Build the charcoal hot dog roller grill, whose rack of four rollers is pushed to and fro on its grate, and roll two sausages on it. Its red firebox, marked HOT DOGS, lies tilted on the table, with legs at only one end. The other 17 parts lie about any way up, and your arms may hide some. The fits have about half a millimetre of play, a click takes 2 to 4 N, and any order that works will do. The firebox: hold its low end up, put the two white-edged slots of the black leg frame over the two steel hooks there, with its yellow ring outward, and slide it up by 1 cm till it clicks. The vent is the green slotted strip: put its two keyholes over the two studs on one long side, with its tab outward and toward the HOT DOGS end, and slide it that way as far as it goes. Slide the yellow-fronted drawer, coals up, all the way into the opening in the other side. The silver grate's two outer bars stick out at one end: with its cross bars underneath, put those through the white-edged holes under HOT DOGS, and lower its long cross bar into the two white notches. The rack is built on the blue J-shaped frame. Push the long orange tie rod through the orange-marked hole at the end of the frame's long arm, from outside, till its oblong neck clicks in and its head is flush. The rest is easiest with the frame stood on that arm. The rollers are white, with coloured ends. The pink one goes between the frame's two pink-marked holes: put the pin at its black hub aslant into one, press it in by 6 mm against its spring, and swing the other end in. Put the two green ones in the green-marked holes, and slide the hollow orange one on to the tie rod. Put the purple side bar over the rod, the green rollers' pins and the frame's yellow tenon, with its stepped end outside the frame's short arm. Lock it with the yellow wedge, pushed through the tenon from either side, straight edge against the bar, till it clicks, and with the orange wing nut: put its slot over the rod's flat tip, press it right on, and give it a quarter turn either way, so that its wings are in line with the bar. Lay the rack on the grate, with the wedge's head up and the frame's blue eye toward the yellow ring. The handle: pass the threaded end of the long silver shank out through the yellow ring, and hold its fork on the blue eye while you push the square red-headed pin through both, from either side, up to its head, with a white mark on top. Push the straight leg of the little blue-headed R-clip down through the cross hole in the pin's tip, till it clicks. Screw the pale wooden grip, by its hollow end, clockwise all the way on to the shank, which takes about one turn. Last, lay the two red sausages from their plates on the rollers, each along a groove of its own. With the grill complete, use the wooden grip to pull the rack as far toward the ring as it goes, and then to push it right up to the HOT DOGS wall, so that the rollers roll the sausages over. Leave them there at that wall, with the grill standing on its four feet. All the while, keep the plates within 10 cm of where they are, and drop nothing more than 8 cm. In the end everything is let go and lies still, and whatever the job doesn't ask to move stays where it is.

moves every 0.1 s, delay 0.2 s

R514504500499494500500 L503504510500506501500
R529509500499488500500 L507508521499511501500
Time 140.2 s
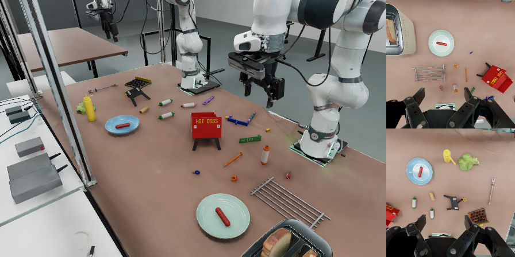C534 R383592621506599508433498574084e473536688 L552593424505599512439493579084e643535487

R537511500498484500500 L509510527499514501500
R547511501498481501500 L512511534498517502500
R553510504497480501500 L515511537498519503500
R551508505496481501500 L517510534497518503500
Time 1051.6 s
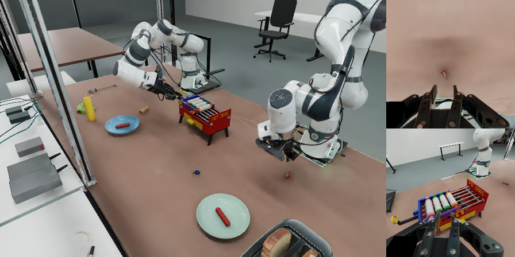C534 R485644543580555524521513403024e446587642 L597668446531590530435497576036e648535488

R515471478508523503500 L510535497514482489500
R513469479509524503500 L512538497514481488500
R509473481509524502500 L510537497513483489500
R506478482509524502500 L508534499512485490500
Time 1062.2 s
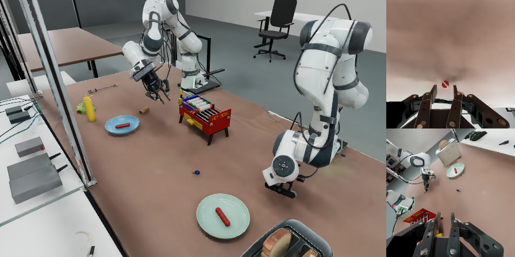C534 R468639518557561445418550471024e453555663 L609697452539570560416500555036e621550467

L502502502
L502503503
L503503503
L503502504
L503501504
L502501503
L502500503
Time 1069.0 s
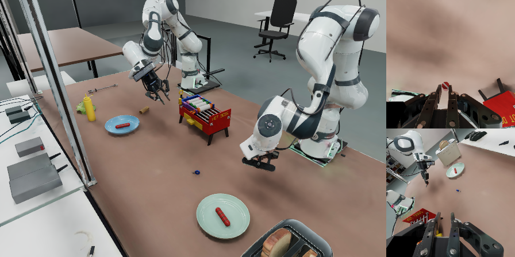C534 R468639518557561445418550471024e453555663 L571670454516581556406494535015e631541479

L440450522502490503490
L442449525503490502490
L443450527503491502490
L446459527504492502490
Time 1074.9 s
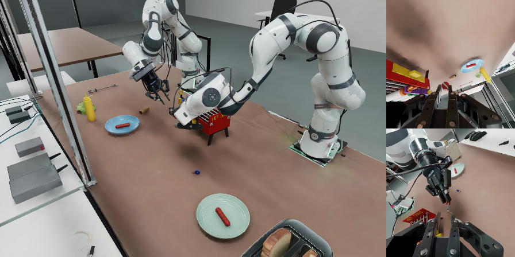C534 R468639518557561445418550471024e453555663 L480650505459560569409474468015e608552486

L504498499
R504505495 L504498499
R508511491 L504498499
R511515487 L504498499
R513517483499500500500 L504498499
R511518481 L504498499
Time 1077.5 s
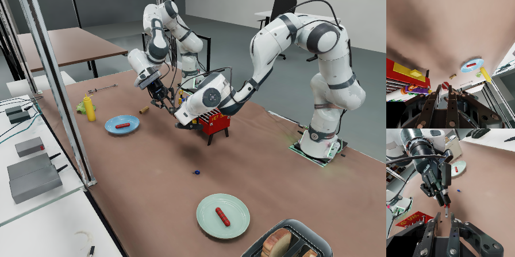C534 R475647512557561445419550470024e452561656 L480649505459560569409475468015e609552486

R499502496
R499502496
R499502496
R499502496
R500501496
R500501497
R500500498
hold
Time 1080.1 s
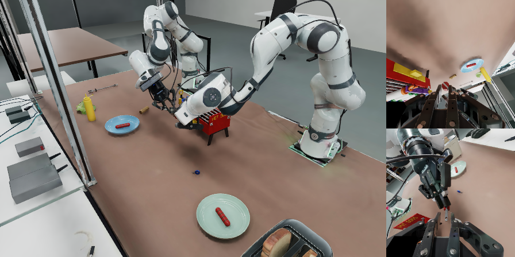C534 R477648510557561445418550471024e452562654 L480649505459560569409474468015e609552486

R501501499
R503503498
R503503498
R502502498
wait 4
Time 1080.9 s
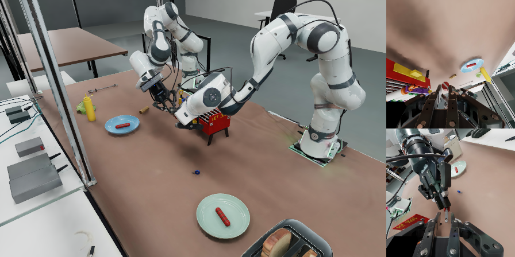C534 R477649509557561445418550471024e453563654 L480649505459560569409474468015e609552486

R501501500
R502502499
R502502499
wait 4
R500500500500500499476
R500500500500500499476
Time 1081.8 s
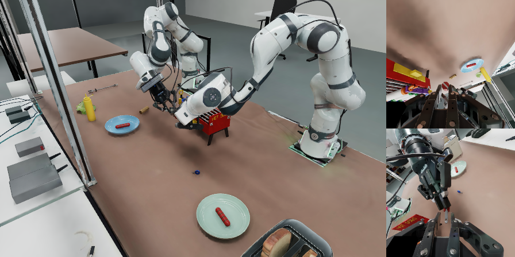C534 R478649509557561445418550471024e453563653 L480649505459560569409474468015e609552486

R500500500500500499477
R500500501500500499492
R500499501500500499494
R500499501500500499494
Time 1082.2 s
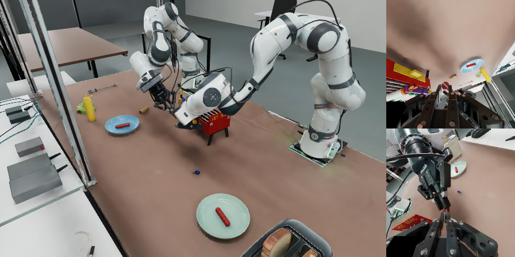C534 R478649509557561445419550471007e452564653 L480649505459560569409474468015e609552486

R500499501500500499494
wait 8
L500499501500500500517
L500499501500500500517
L500499501500500500517
L500499500500500500508
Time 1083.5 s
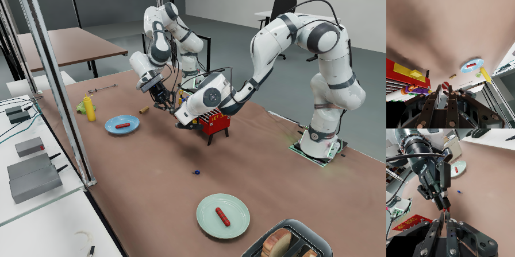C534 R478649509557561445419550471007e452564653 L480649505459560569409474468020e609552486

R503499500
R504498500
R504498499
R503499500
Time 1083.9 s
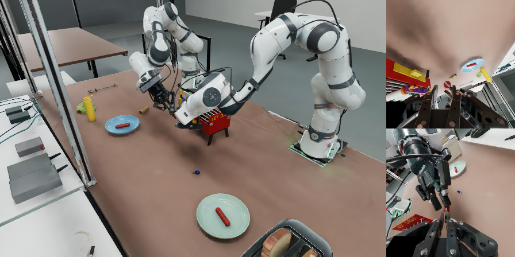C534 R477650509557561445419551471007e452564653 L480649505459560569409474468032e609552486

R502499500
R502499500
R502499500
R502499500
R502499500
R502499500
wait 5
L503496496501501501500
L505492492501502502500
L507490489503504507500
L509490488505507511500
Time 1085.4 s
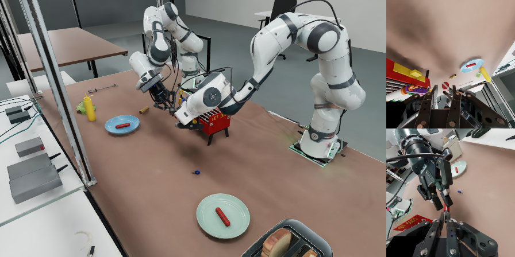C534 R478649509558560445419551471007e452564653 L480649504459560569409474468032e609552485

L508493490508510515500
L506496494511511519500
L501500498512511521500
L496505501513511521500
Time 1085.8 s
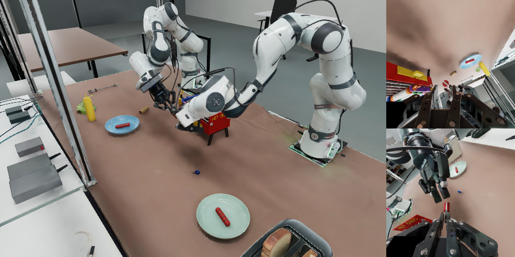C534 R478649509558560445419551471007e452564653 L483646500459554573410466474032e610552483

L492507503513511522500
L488505502513512522500
L484503501513511523500
L482502499514511523500
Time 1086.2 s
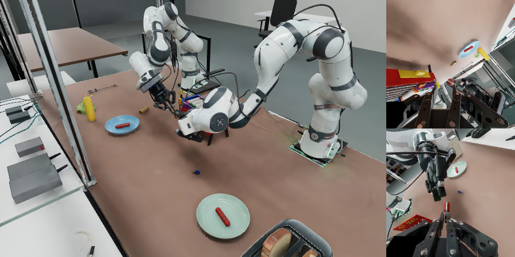C534 R478649509558560445419551471007e452564653 L486647499460539583415451481032e608555477

L481502498514511524500
L482502497514511524500
L481502497514511524500
L482503497514510523500
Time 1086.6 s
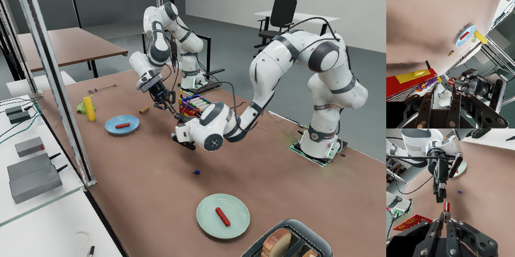C534 R478649509558560445419551471007e452564653 L486649499465523591424437487032e602564470

L483503497513510522500
L485504496512510521500
L487504496510510519500
L489505496509509518500
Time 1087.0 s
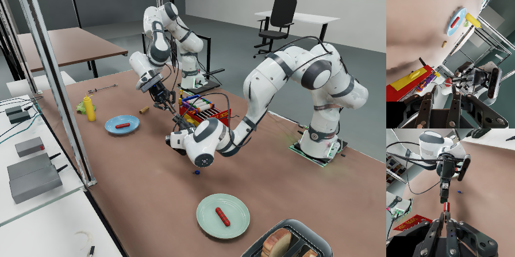C534 R478649509558560445419551471007e452564653 L484649499472506596436424486032e597577463

L490504496507507515500
L491504496506506512500
L493503496505504509500
L495502497503503506500
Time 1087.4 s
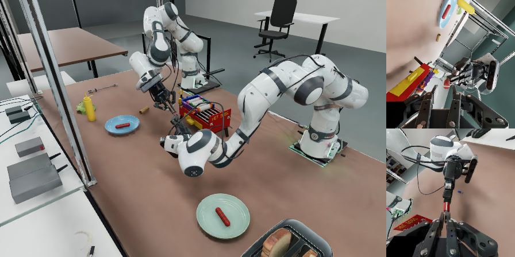C534 R478649509558560445419551471007e452564653 L482650499480495598446417485032e593588460

L496502497503501505500
L497501498502501504500
L498501499502501504500
L498501499502501503500
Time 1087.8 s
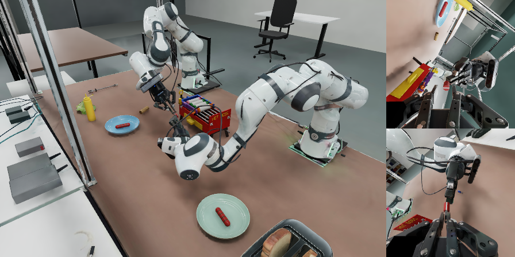C534 R478649509558560445419551471007e452564653 L481651498482493598449415485032e591593459

L498501499502501503500
L498502499502501503500
L498502499502501503500
L499502500502501503500
L499502500502501503500
L499502500502501503500
L499502499502501503500
L498502499502501503500
L498502499502501503500
L498502499502500502500
L499501499502500502500
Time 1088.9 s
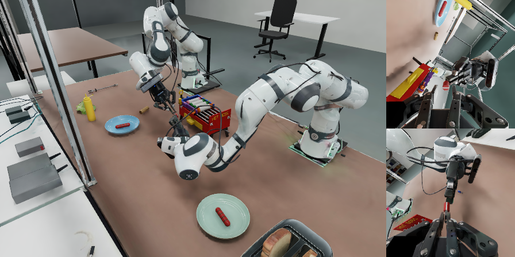C534 R478649509558560445419551471007e452564653 L481650498483493598450415485032e591594459

L499501499
hold
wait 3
L499501499
L499501499
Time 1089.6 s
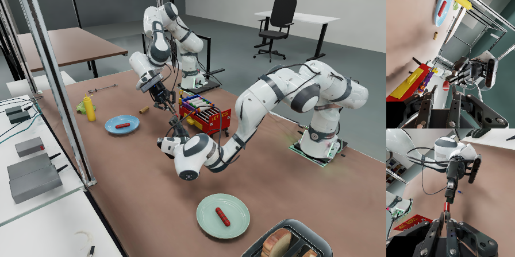C534 R478649509558560445419551471007e452564653 L481650498483492598450415484032e591595459

hold
hold
hold
hold
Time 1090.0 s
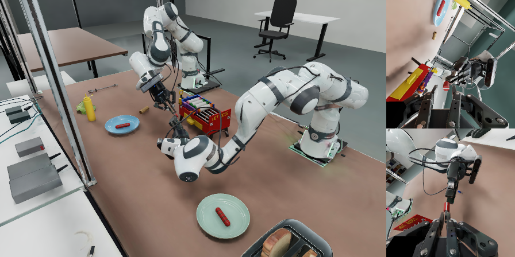C534 R478649509558560445419551471007e452564653 L481651498483491598451414483032e591596459

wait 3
L500500504
L499499507
L499499509499501499500
L499500511
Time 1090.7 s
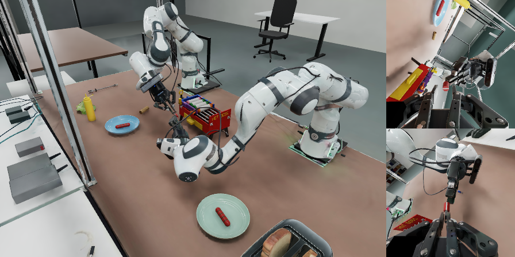C534 R478649509558560445419551471007e452564653 L481650498483490598452414483032e591596459

L498501512
L497501512498500499500
L497501510
L497501507
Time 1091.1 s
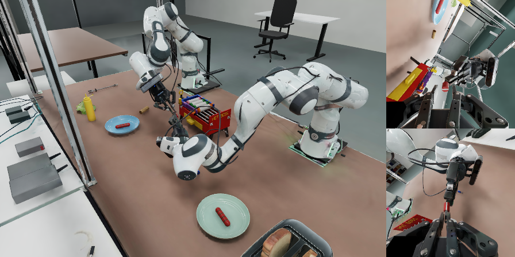C534 R478649509558560445419551471007e452564653 L481650501484490598452414484032e590596459

L498502504497499498500
L498502502497499498500
L498502502497499498500
L498501502498499499500
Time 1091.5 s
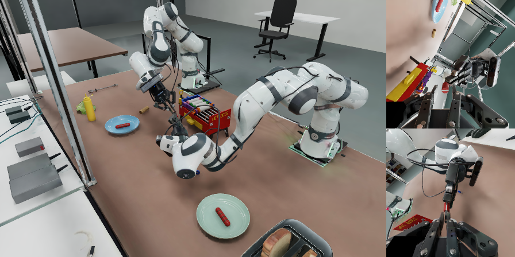C534 R478649509558560445419551471007e452564653 L481650502485490598452414484032e590596460

L497501502498499499500
L497501502498499499500
L497501502498499499500
L497501502498499499500
L497501502498499499500
L498501502498499499500
L498500502
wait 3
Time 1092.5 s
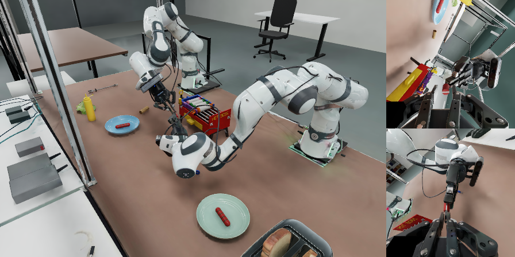C534 R478649509558560445419551471007e452564653 L480650503484491598452414485032e590596460

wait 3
L501500502
L501501505
L501501505
L501501504
L502500502
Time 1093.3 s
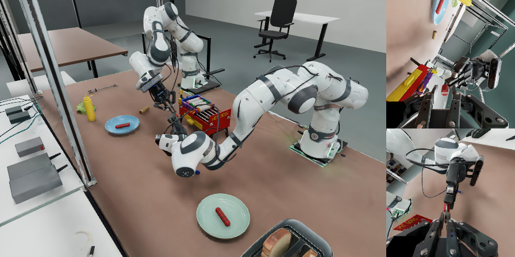C534 R478649509558560445419551471007e452564653 L480650503484492598452414485032e590596461

L502500500
L502500500
L502500500
L502500500
L502500500
L502499500
hold
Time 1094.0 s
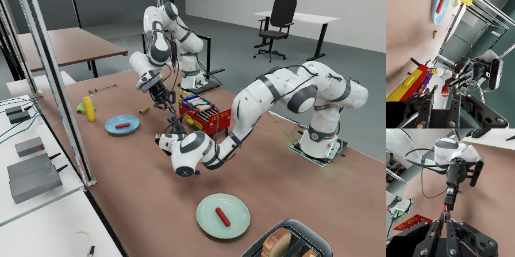C534 R478649509558560445419551471007e452564653 L479650504484492598452414486032e590596461

hold
hold
hold
L499499501
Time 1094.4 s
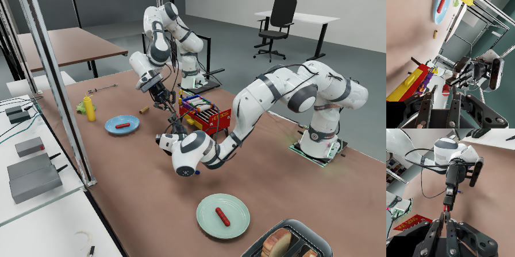C534 R478649509558561445419551471007e452564653 L480650504485493599451414486032e590595461

L499499503
L499499502
L498498502
L498498502
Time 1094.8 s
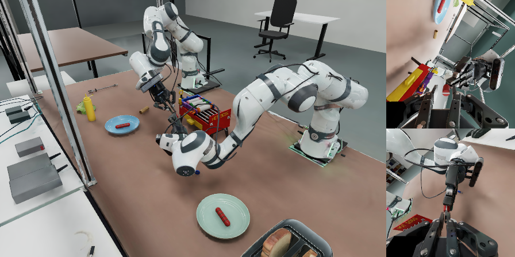C534 R478649509558561445419551471007e452564653 L480650504485493599451414486032e590595461

L498498501
L498498501
L498498501
L498498501
L498498501
L498498501
L498499501
L498499501
L498499501
L499499501
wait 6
L499500500500499500468
L500500500500499500468
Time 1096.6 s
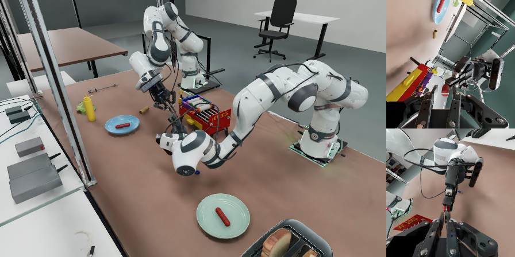C534 R478649509558560445419551471006e452564653 L480650504484492598451414485032e590594461

L500500500500500500470
L501500500500500500485
L501499500500500500485
L501499500500500500485
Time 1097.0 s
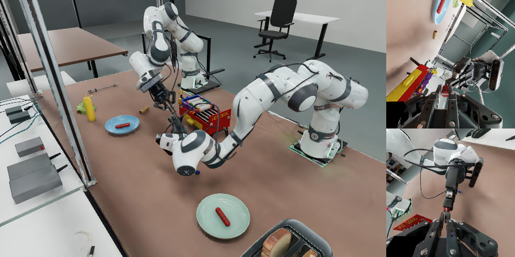C534 R478649509558561445419551471007e452563653 L480650505483492598451414485016e590594461

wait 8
R500500500500500500520
R500500500500500500520
R500500500500500500520
R500500500500500500509
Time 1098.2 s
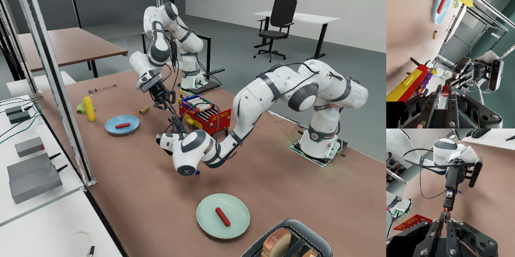C534 R478649509558561445419551471012e452563653 L480650505483493598450414485016e590594461

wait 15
R496496504 L497487498
R491491508 L494472497
R487487512 L491458495
R488488513 L492461496
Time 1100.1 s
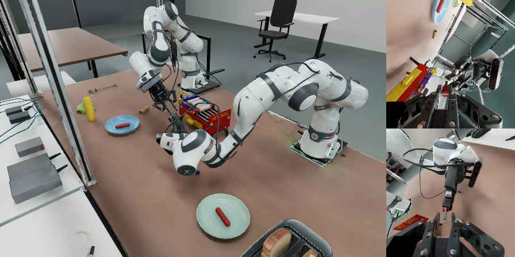C534 R477649509557561445419551471026e452563654 L480649505483492598451414484016e590593461

R490484515 L492456496
R489484517 L493451496
R487484519 L493445496
R488489517 L495453497
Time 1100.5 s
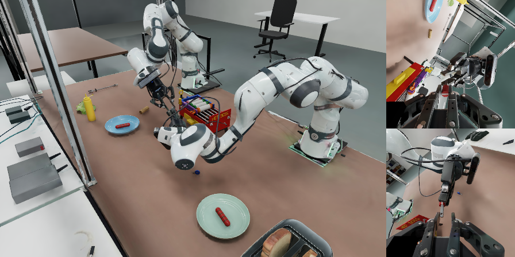C534 R475644510557560444419550471026e453561656 L478640504483492598452413485016e591590461

R486488515 L496453497
R486484513501500500500 L496454498
R485479511 L496450498
R489482509 L497461499
